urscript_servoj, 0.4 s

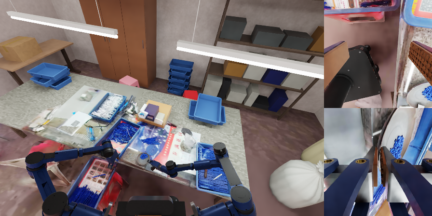R joints -25 78 -83 6 35 -20, 450 53 48, 54 59 -60, 23 57 78, 3. L joints 9 32 -110 -90 69 -136, 400 329 121, 0 0 -100, 94 -33 0, 74. Camera -105 -18 1298, 71 -3 -71, -1 -100 3
servoj([-0.4352, 1.3619, -1.4506, 0.0993, 0.6134, -0.3504]) # right
rq_move(244) # right
servoj([0.1511, 0.5584, -1.9232, -1.5765, 1.2080, -2.3757]) # left
rq_move(6) # left

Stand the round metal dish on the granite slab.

servoj([-0.4409, 1.3639, -1.4428, 0.0928, 0.6089, -0.3508]) # right
rq_move(255) # right
rq_move(0) # left
